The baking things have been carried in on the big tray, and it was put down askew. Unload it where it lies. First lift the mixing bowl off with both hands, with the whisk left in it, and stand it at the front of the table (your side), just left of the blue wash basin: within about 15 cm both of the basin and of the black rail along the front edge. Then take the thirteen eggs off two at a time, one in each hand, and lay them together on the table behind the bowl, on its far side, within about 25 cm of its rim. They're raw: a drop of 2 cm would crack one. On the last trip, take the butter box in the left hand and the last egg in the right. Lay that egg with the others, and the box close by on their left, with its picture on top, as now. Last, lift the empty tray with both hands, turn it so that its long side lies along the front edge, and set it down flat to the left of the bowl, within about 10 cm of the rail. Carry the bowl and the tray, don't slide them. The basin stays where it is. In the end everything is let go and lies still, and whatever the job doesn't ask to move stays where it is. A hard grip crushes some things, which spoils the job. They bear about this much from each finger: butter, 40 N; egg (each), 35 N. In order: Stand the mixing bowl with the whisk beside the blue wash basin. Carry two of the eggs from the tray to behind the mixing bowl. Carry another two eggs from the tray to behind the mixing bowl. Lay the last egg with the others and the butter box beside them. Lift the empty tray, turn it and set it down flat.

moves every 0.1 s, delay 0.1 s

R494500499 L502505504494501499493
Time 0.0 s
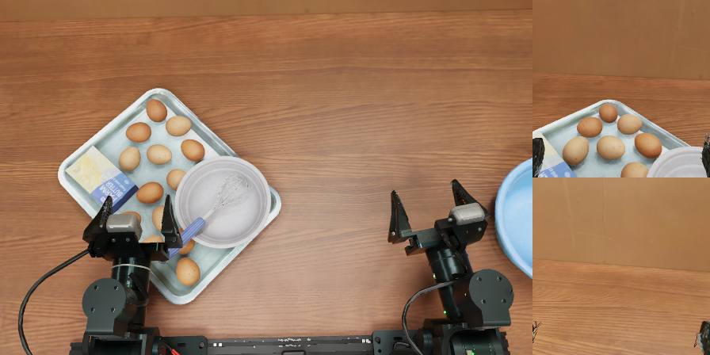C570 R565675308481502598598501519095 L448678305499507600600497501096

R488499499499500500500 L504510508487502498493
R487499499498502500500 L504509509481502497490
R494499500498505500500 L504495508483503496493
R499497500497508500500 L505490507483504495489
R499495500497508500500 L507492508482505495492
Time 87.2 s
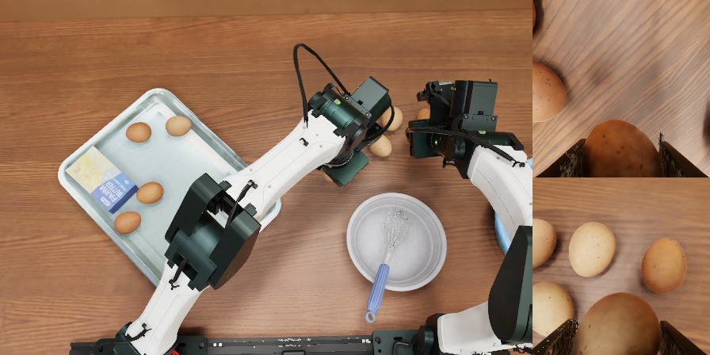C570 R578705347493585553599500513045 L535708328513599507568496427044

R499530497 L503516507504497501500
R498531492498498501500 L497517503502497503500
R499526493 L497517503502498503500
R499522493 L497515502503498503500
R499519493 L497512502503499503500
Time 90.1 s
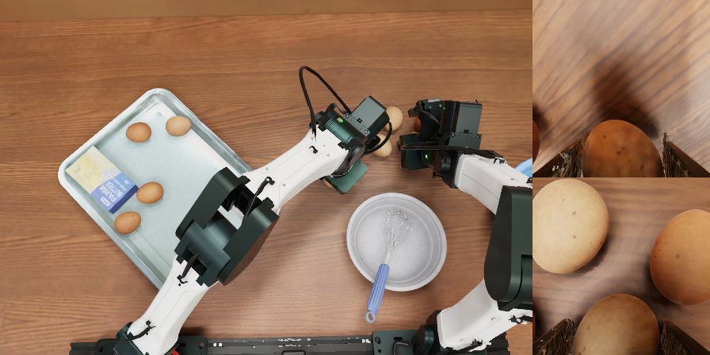C570 R578721347491584553599500516053 L536721330512599512571500429052

L502499500
L502499500
hold
hold
L507488506503500496500
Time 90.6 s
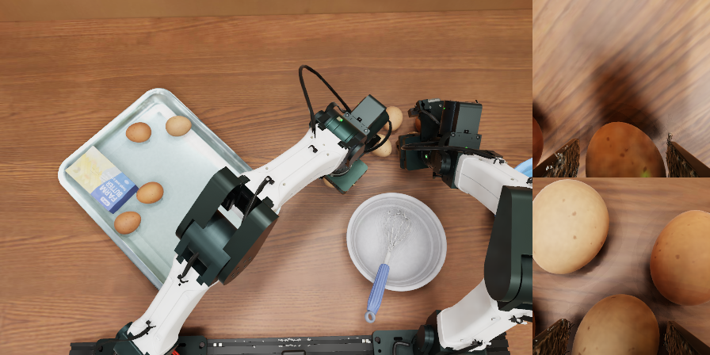C570 R578721348491584553599500516054 L536721330512599512571500430053

L514476512506500493500
L513463512506500493500
L510453511506500494500
L506453508505500495500
L494454508503500496500
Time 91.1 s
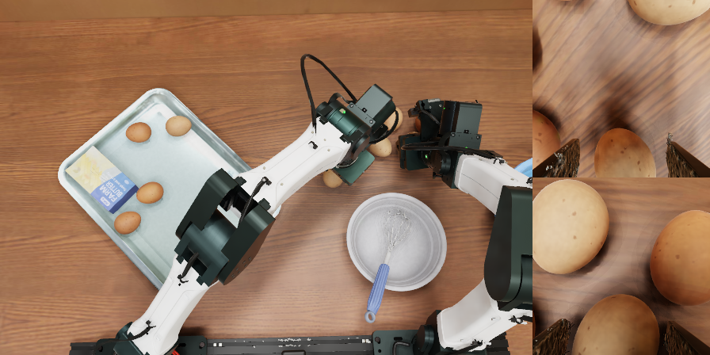C570 R578721348491584553599500516054 L539714333515598516571500430053

L481453507502500498500
L481457507503500497500
R500495503501500500500 L477460509504501496500
R501491505503500499500 L472464506503502497500
R501477512507500499500 L465473502501502499500
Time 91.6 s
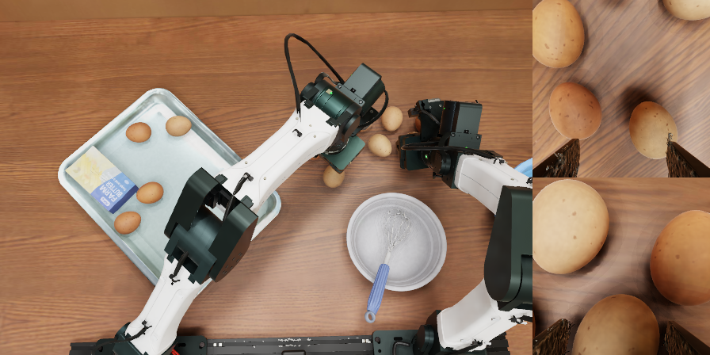C570 R578721348491584553599500516054 L532705337514598516572501431053

R502464518510500499500 L463481499499502500500
R502461520511500499500 L472487496498503500500
R499454517509499499505 L474489495498503499505
R495450511505498499505 L472488495498503499505
R494452509505498499500 L474486496499503498500
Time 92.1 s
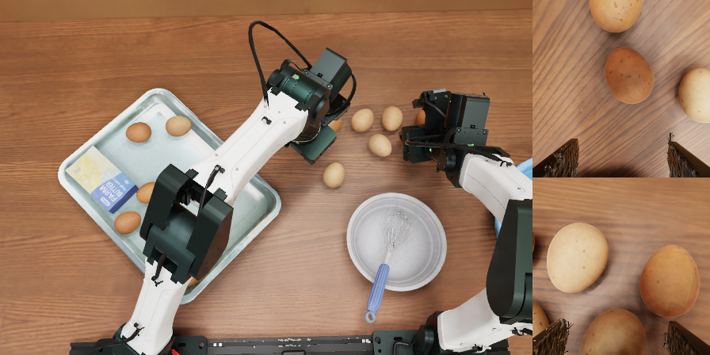C570 R577713350492581558599499516057 L518703339510599513573502431056

R485455507505496500500 L473485499500503497509
R476464499503495500500 L473487498500503497509
R480474500502496500500 L482488496500503497505
R477478499503495500500 L483488498501503497500
R473484496501495501500 L482488499501503497500
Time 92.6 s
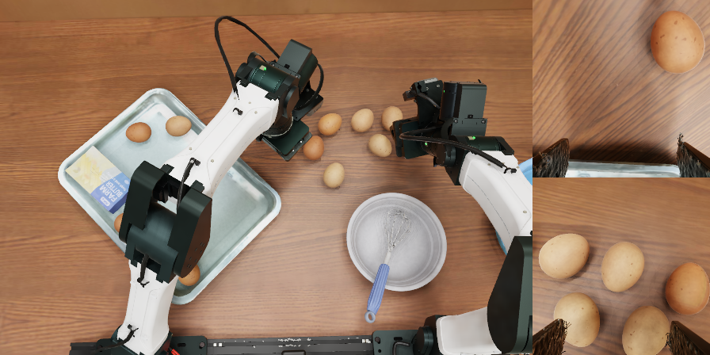C570 R569702348487581557597499524058 L507702341509599511573501431066

R465488491500492501500 L477488501501502496500
R463491488500492501500 L474488503502502496500
R463495487500492501500 L475488503502502496500
R462499485499492501500 L476488504503503496500
R463502485499492501500 L476488504503503496500
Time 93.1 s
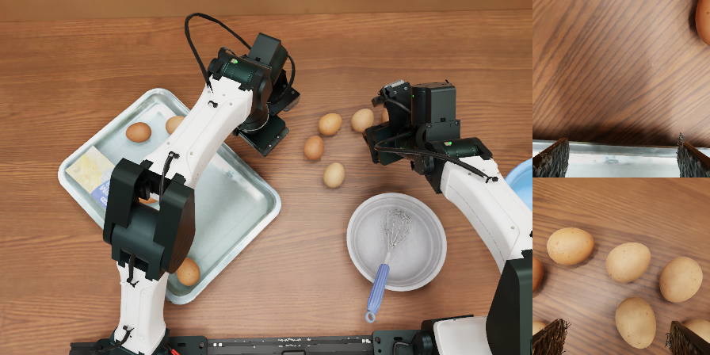C570 R553699344478580555592499538058 L496703343508599509573500432066

R463502487500492502500 L475489504503503496500
R463500489501493502500 L475489504503503496500
R462499491502492502500 L476489504503504496500
R461499491502492502500 L476489504503504496500
R461501491502492502500 L477489504503504496500
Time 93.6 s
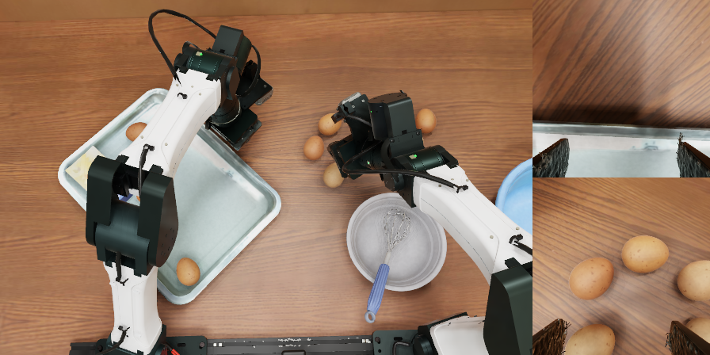C570 R536699339468579552585499553058 L483704347509599509573500432066

R462503491501493502500 L476489504503503496500
R462506491500493502500 L477490504503503496500
R463509491500493501500 L477490505503503496500
R462509492500492501500 L477491505502503497500
R461507493500492501500 L477492506502503497500
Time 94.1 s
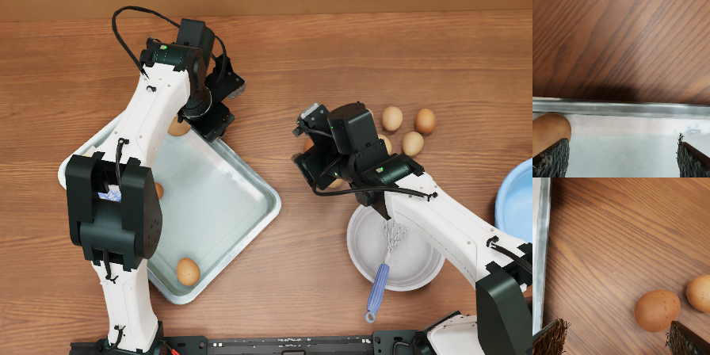C570 R518699334457576549575499567058 L471704350509599510573500432066

R461506494500492501500 L477492508503503497500
R458501497501492502500 L477495509502504496500
R456496500502492504500 L477498508501504497500
R455495500502491504500 L478503508501504497500
R454496498502491504500 L479506508500503497500
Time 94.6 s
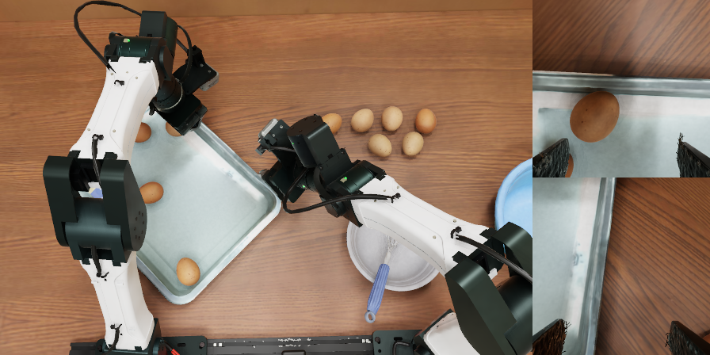C570 R502702329450575542564499577058 L459702354510599512573501432066

R454497497502490504500 L485509506500503497500
R453497497502490504500 L490511506501503497500
R454497497502490504500 L498510503501503497500
R453497497502489504500 L503510502501503496500
R453497497502489503500 L505509499500502496500
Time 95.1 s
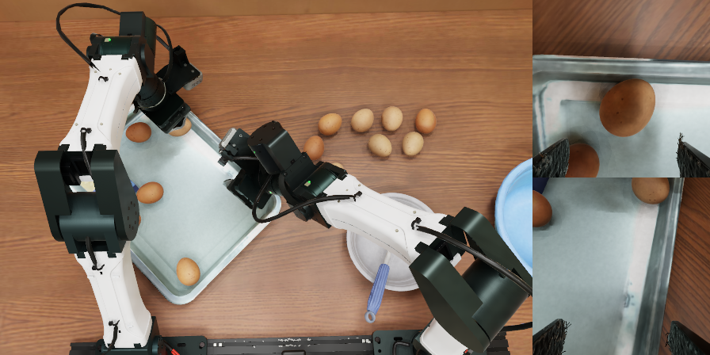C570 R484703325441573535551500586058 L452706357510599512572501431066

R452498497502488503500 L505508497499502496500
R452498496502488504500 L505508496498501497500
R453499495502488504500 L505508496498501497500
R453500495501489503500 L505507496499501497500
R454500495501491503500 L505505496499501497500
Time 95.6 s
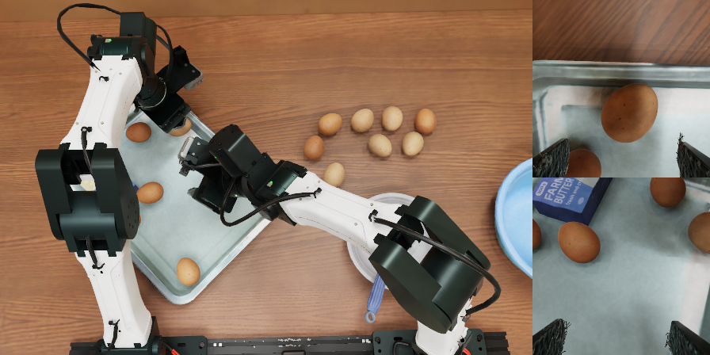C570 R466703322433570526537501593058 L452707357510599512572501430066

R467500497501494502500 L504504496
R473503498500496501500 L503501498
R475504500 L502500499
R474505500500498500500
R478506499
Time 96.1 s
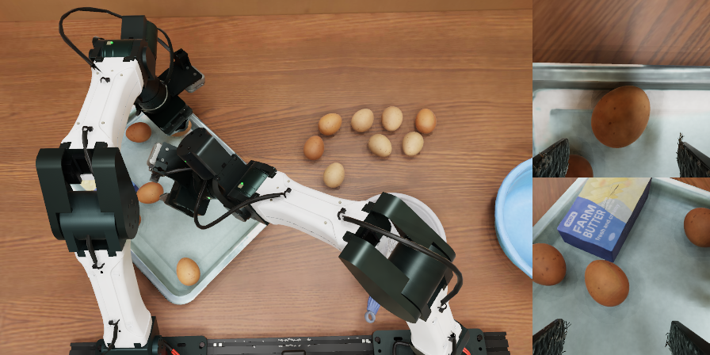C570 R453703319429567521529500596058 L453708356513599511571498430066

R483508502
R487508505
R489509506
R489509506
R489508505
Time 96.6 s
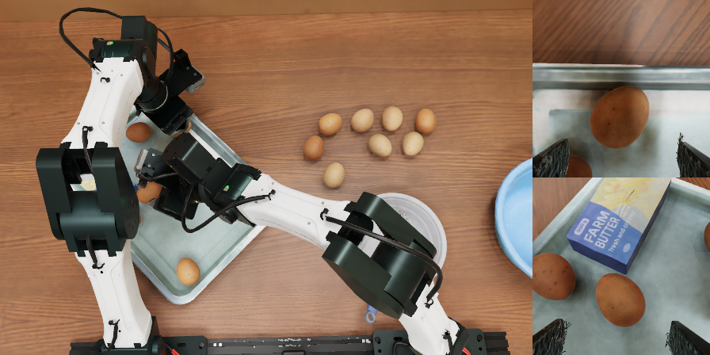C570 R448706318429568519526500597058 L453708356513599511571498430066

R489508506500502500500
R489507507
R491504508501503501500
R493502508501503501500
R494501507501503501500
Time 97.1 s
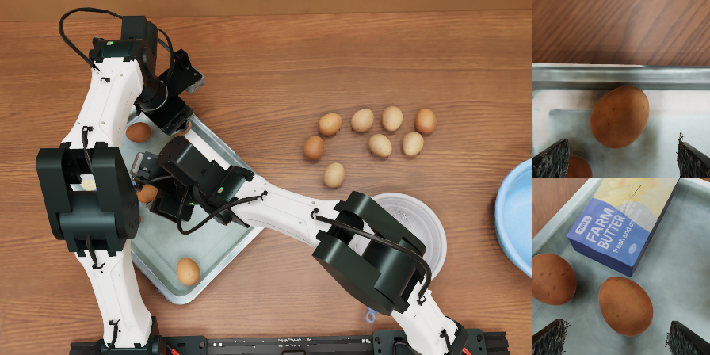C570 R446708317429568518525500597058 L453708356513599511571498430066

R495501507500503501500
R495502507500503500500
R495502507500503500500
R497502506
R499501503
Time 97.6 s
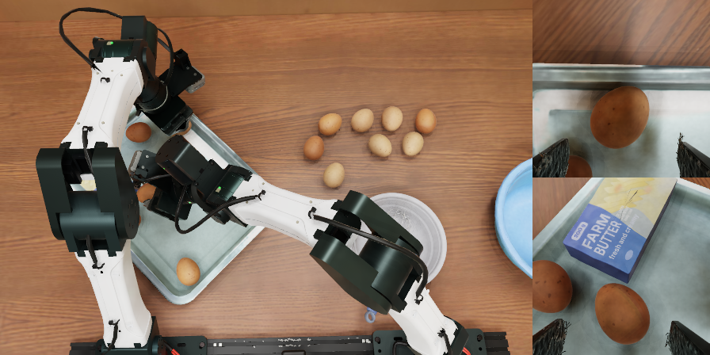C570 R445708318429568519526500596058 L453708356513599511571498430066

R499500502
hold
hold
hold
hold
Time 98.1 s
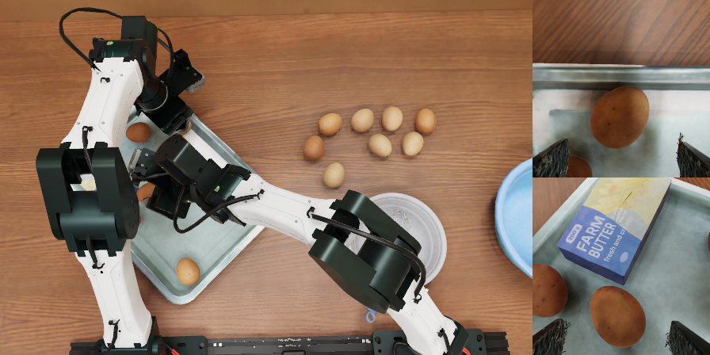C570 R444708319429567521528500596058 L453708356513599511571498430066

R498509502500498500500 L502508500
R497517505499497499500 L505516500500501500500
R495522504499495499500 L505521498
R494520503500494500500 L505522498
R494514502501493501500 L505522498
R495506502501494502500 L505520497497501500500
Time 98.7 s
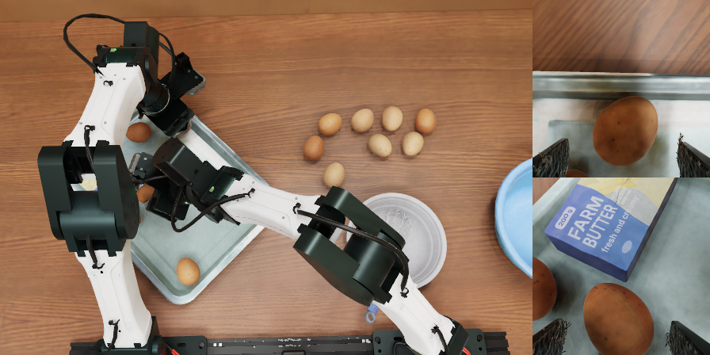C570 R442716320430569518526501597058 L453712357513598514571501430066

R496503502501495502500 L504520496496500500500
R496503502501496502500 L504521496496500500500
R496505502501497501500 L504522496496500500500
R498505502501497501500 L504521496496500500500
R498504502501497501500 L503521496496500500500
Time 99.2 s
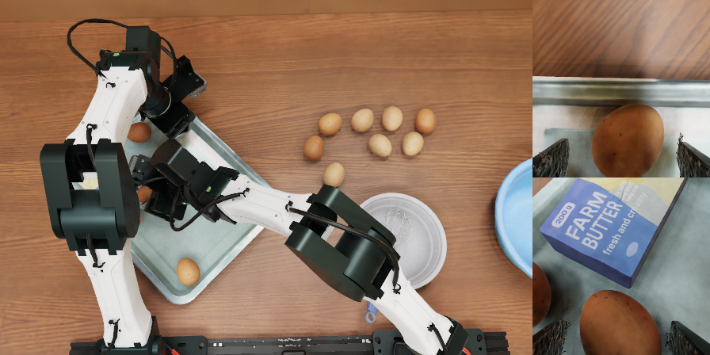C570 R440719320429569516524501597058 L453715358513598515571501430066

R496503502501497502500 L501521497496500500500
R497502502501497502500 L502519497496500500500
R498501501501497501500 L503517496496500500500
L503514496497500500500
R500498500501498501495 L503513496497500500495
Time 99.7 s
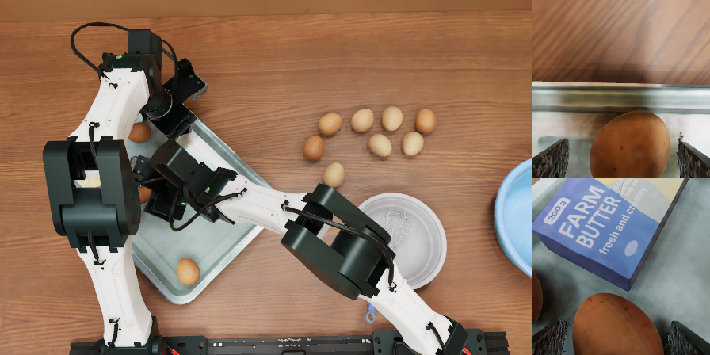C570 R439721320429568516523501597058 L453717358513598514571501430066

R500499500501498501495 L504513495496500500495
R501499500501498501494 L503511496496500500494
R501500499501498500494 L503510497497500500494
R502501499500498500494 L502506498498500500494
R502501500500499500494 L501501499499500500494
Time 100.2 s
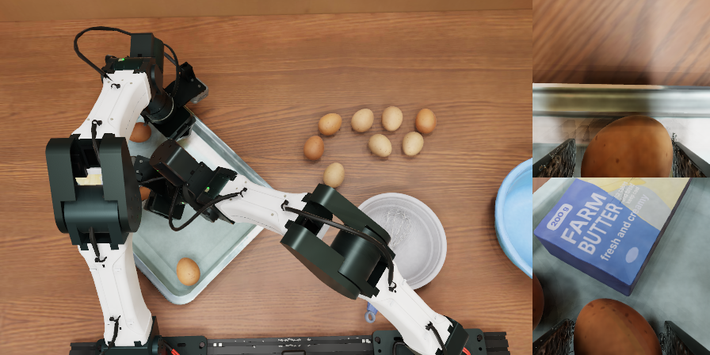C570 R439720320428567516522500598049 L453720357513598512571499430057

R502501500500499500494 L500500499500499500494
R502501499500500500494 L500500499500499500494
R502501499499500500495 L500500499499500500494
R502502499499500499495 L500500499500500500494
R502502499499500499507 L500500500500500500494
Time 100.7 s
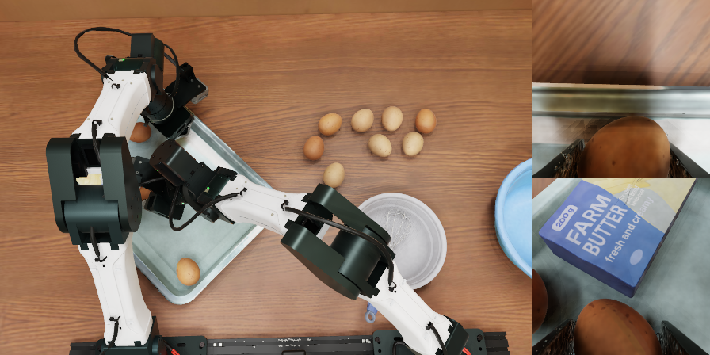C570 R439720320427567515520500598046 L453720357513598512571499430047

R502502499 L500500500500500500495
R502502499 L500500499500500500495
R502502499 L500500499500500500507
hold
hold
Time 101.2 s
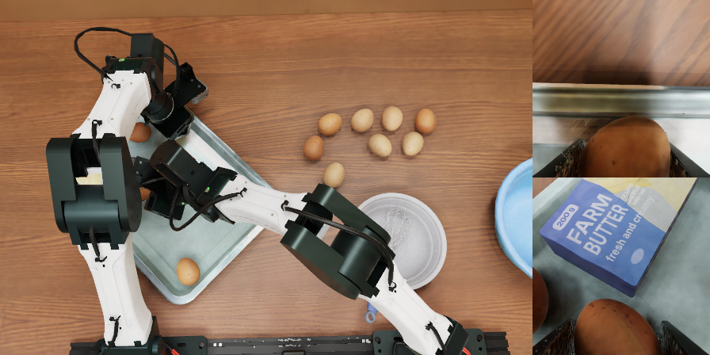C570 R439720320427567515520500598046 L453720357513598512571499430047

hold
R498491502501501502500 L500493505502500500500
R495481504502500504500 L500486512505500500500
R492462506504501506500 L500471518508500500500
R488443509506501509500 L500457525512500500500
R498429512506502509500 L509444521511502500500
R506416515506504509500 L518436512509504500500
R504425515506504509500 L517445510508504500500
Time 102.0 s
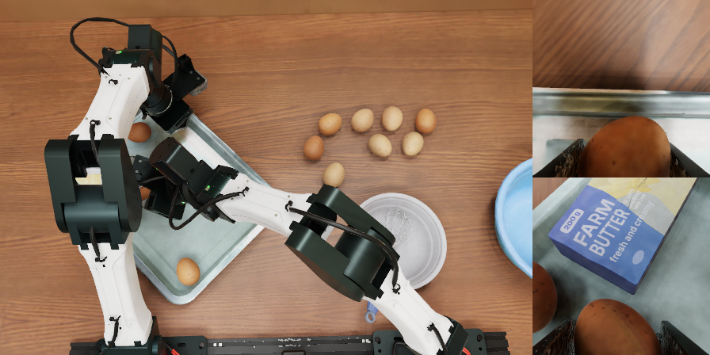C570 R440715320428568515521501598046 L454715359513598513571500430047

R514439516505506507500 L519449510510504500500
R525458514502507503500 L518455506508504499500
R537471512500509500500 L519458502507504499500
R540473514500511500500 L520459504508504499500
R541474514500513501500 L519460504508503499500
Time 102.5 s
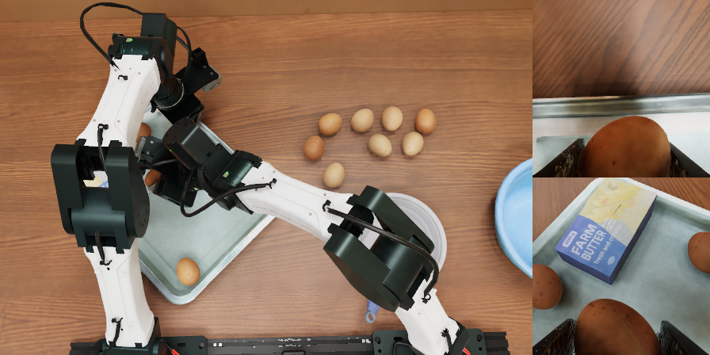C570 R449702323428567519526500597046 L461708357514598510567498426047

R541476513501514501500 L517461503508503498500
R542478513501515501500 L517463503508503498500
R542479514502515502500 L517465502507503498500
R542479516503515503500 L519467501507504498500
R541478518504516504500 L520468501507504498500
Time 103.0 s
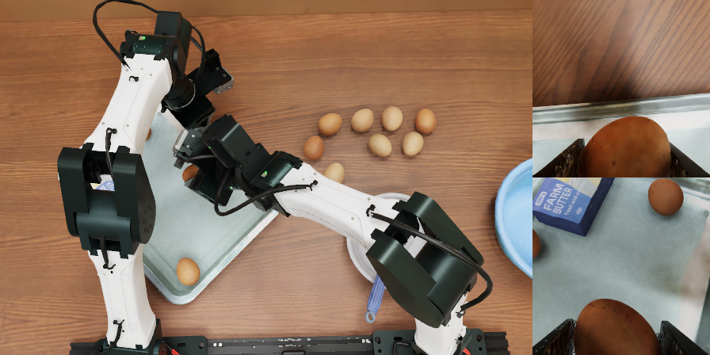C570 R468701324435571526539502592046 L467705354514599508563497423047

R541479518504516504500 L520467500507504498500
R541480517504516504500 L520468499507504498500
R542481517505516504500 L521469499507504497500
R542482517505516503500 L521471498506504497500
R542482517504516503500 L522473497505504497500
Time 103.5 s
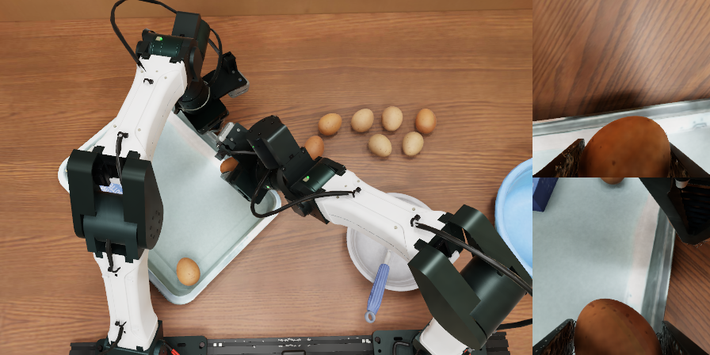C570 R486700327440571537554502584046 L474703352515599507559497419047

R542482518505516503500 L523474496505504497500
R542483518505516504500 L525474497506504497500
R542484517505515503500 L526474498507504496500
R542485516504515503500 L526474497507504496500
R542484516505515503500 L526476496506505496500
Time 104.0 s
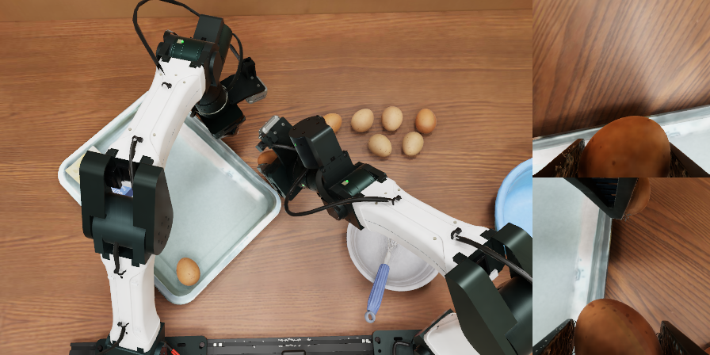C570 R503700331447571547567501574046 L482702349515599506554496416047

R543484516505515503500 L527478496506505496500
R543485516505515502500 L528479496505505496500
R543486516505515502500 L529480496505505495500
R543487516505515502500 L530480496506505495500
R543487515505515502500 L531481497506505495500
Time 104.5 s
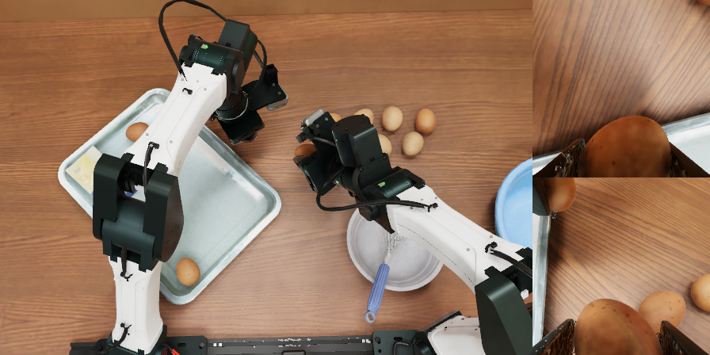C570 R521700334456571555579501562046 L491701346516599505548496413047

R544486515505515502500 L533481496506506495500
R544486515505515502500 L534482496505506495500
R544486515505515502500 L535483496505506494500
R543488514505514501500 L537483498505506494500
R543488513505514501500 L538484499505506494500
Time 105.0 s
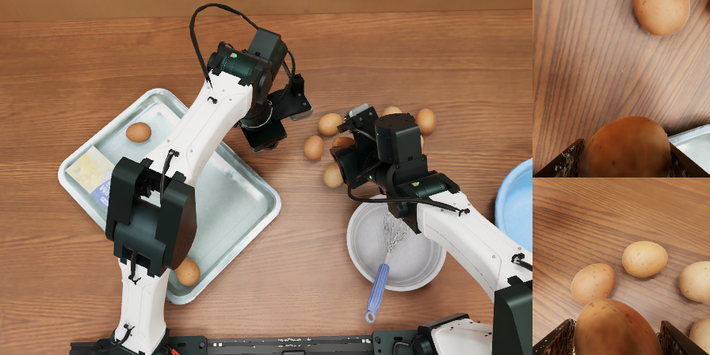C570 R539700338467571562589501546046 L502701341517598504541497409047

R543488513505513501500 L541485499505507494500
R544488513505513501500 L542488498504507494500
R543488513505513501500 L543492497503507495500
R542488513506512500500 L544493496503508495500
R541487513506511500500 L546492495503508494500
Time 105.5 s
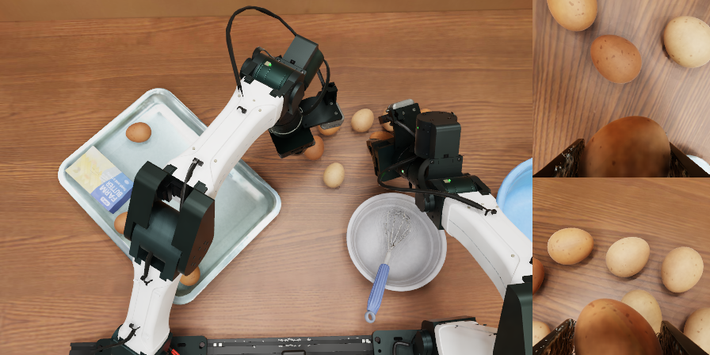C570 R558701341479571567596501529046 L516700338520598505532498405047

R542488512505511500500 L547492493502508494500
R541489512505510500500 L548492493502508494500
R540490513505510499500 L549492492502509495500
R539492514505509499500 L548494491501509495500
R540493515504509499500 L548496491501509495500
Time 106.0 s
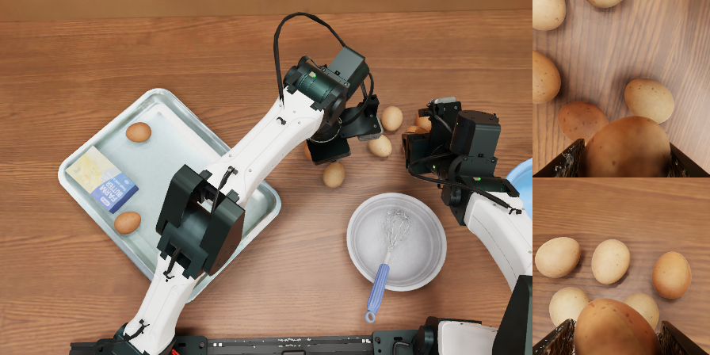C570 R575701343490570571599501513046 L533701335524597504520499402047

R541494517504508499500 L546499491501508495500
R542493519505508498500 L544501491501508495500
R539497521507506498500 L539508492501506495500
R536504520507504498500 L535513493501505495500
R524513516505502498500 L524520496501503495500
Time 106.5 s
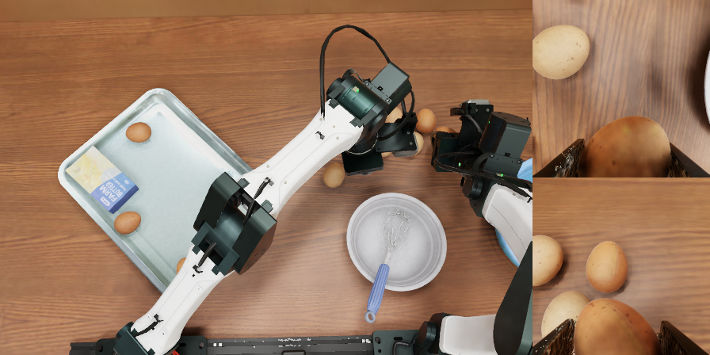C570 R591706345499570571600502500046 L548706330525597501510498400047

R513517512504501498500 L518520501502502495500
R505516509504500499500 L508519499500502497500
R502518503 L505515498
R502516502 L505513499
R503512503 L505510499
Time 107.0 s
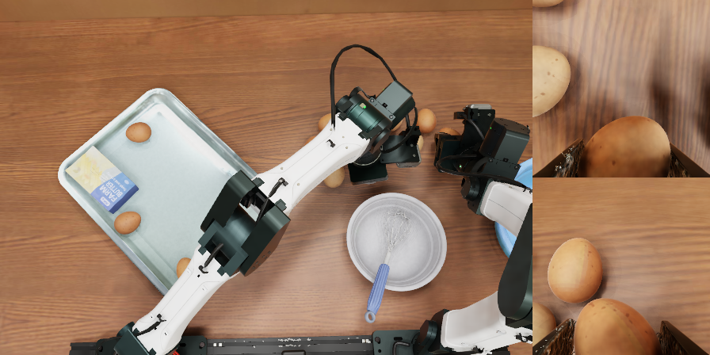C570 R595715348500568573600501499046 L552716330527596501508499400047

R503509504 L505507499500501497500
R503507503 L506504500500501497500
R501505503 L504502501
R500504504501500499500 L504501504500500497500
R499503505 L502503505
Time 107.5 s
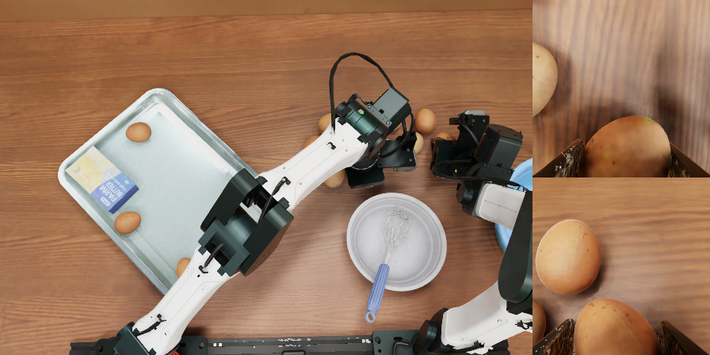C570 R594719347500569573600501499046 L552720329526596501508499400047

R499502505502499499500 L502504505
R500499505 L502503503
R500499504 L502503502
R500499504 L502502502
R500499504 L503501503
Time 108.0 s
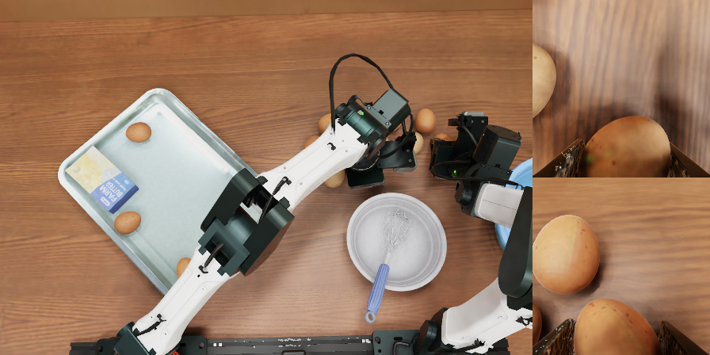C570 R595720348500568573600501499046 L552721329527596501508499400047

R500499504 L503501503
R500498504 L503501503
R500499503 L502500503
R500499502 L501500503
R499499502 L500501503
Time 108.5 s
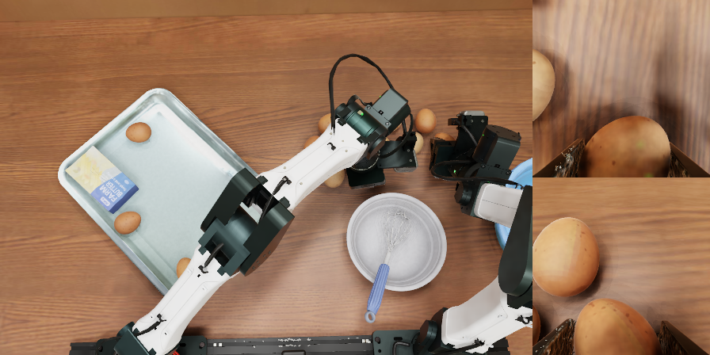C570 R595720348500568574600501499046 L552721329528596501508498400047

L500500503
L500501502
L500500502
L500501502
hold
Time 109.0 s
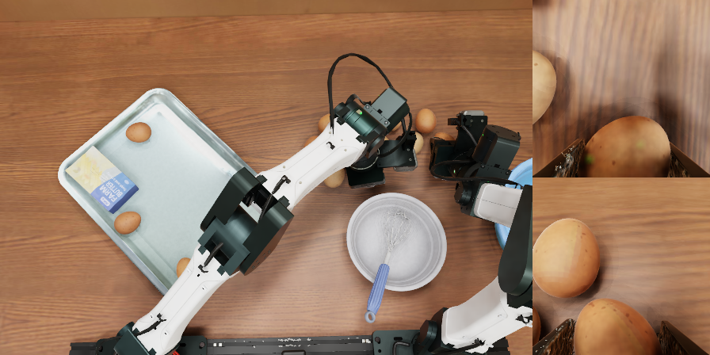C570 R594720348500568574600501500046 L553721330529596500507498400047

hold
hold
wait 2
R501499501500500500514 L499500501501499500514
R501499501500500500508 L499500501501499500509
L498500499
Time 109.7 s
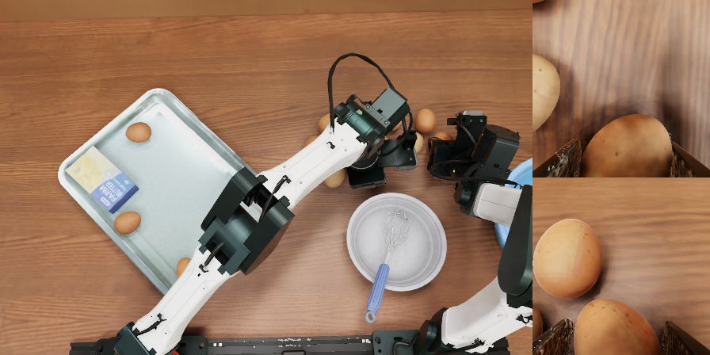C570 R594720348500568574600501500054 L553721330530595501507499400055

L497499498
L498498498
L499496499
L500495499
R502490505503500499500 L504489502502500498500
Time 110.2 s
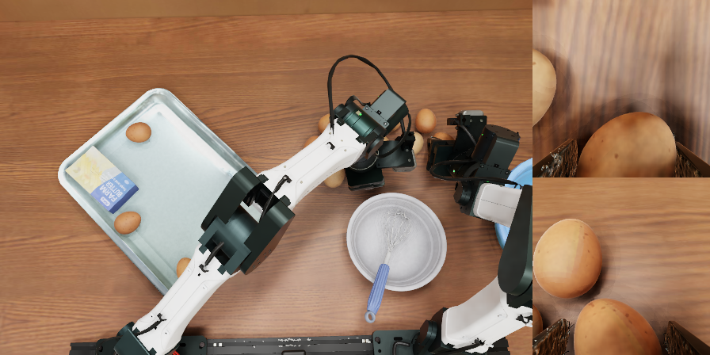C570 R594720348500568574600501500055 L552723330528596501508499400056

R503481508506500498500 L508482507503500496500
R504465511508500497500 L514467512506500493500
R505450514511500496500 L520453518509500490500
R499436511510499497500 L509441515507499492506
R491434504506497498500 L497434509504498495506
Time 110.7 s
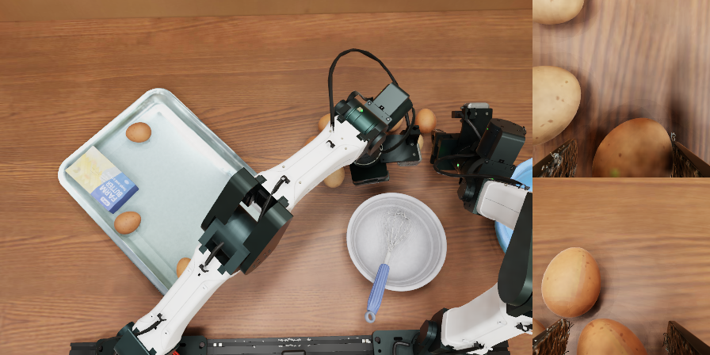C570 R595713351501564577600499500055 L555717333532595505508502400057

R478448497503494499500 L482441506502497497500
R470460495503492499500 L475445508503496496500
R466478491500490500500 L467454506502495496500
R467488488499490500500 L461468501500495498500
R468491489500489500500 L459480498499495499500
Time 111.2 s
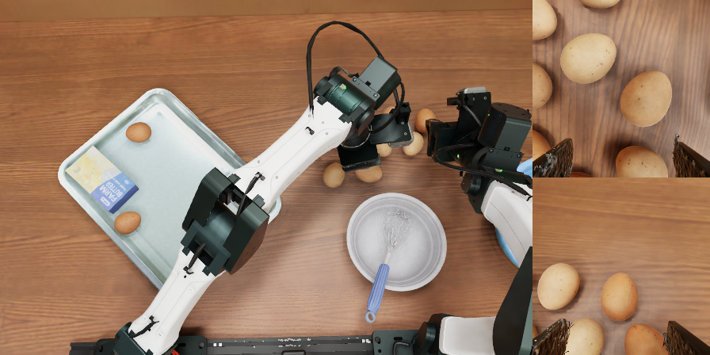C570 R585699349494565576600499509055 L545703335531595506514502401061

R467494487500488500500 L461485498499496499500
R466499484498487501500 L462484498499496498500
R464503482497486501500 L463482501500496497500
R462505481497484501500 L463482503501495495500
R460505480498483501500 L464483504502496494500
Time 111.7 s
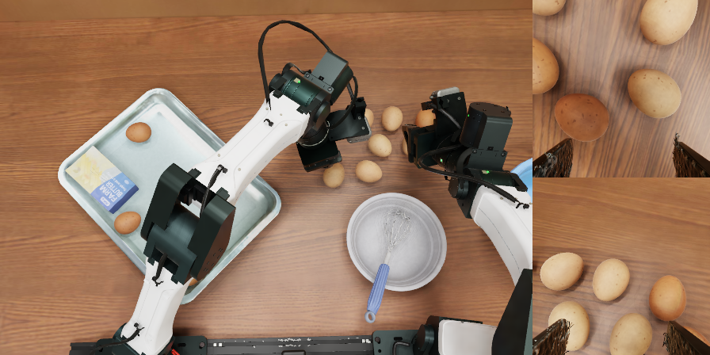C570 R572697346482567572597499524055 L526703335527596505524498403061

R458504480499482501500 L464484504502496494500
R456503480500482501500 L465485504503496494500
R455503480500481501500 L466485504503496495500
R455504480499481500500 L466486504503496495500
R456504480499481500500 L468486505503497495500
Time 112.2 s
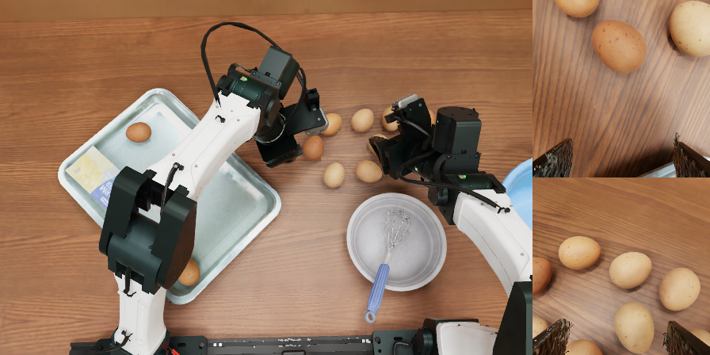C570 R555698341466567566589500546055 L508703338529595509534498406061

R456503480500481501500 L469487504503497495500
R457503481500481501500 L472487504503497495500
R456504481499481501500 L473487504503498495500
R456505482499481501500 L475486505503498495500
R456505484499481501500 L475487505504498495500
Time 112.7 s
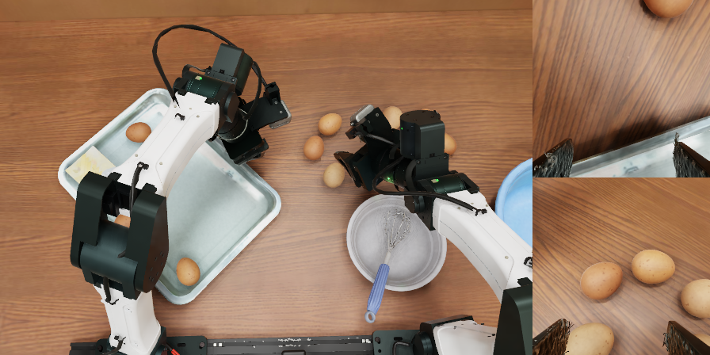C570 R537698335451567556575499567055 L493703340529595511543498410061

R456501486500482501500 L477487504504498495500
R456498488500481501500 L477487504504499495500
R456497488500481501500 L479487504504499495500
R457498487500481501500 L479487504504499495500
R457499486501481501500 L481487504504499495500
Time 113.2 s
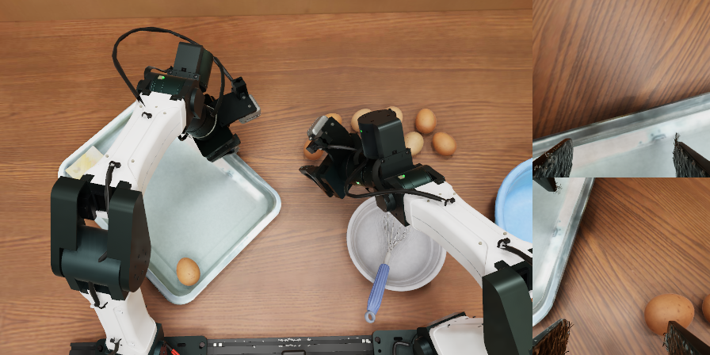C570 R520700330439568541556500583055 L480704342530594514549498413061

R456499486501481502500 L481487505504499495500
R456499486500481502500 L482487504504499496500
R457499486500481501500 L483488504504499496500
R457498486500481501500 L484488504504499496500
R457499486500481502500 L484487504504499496500
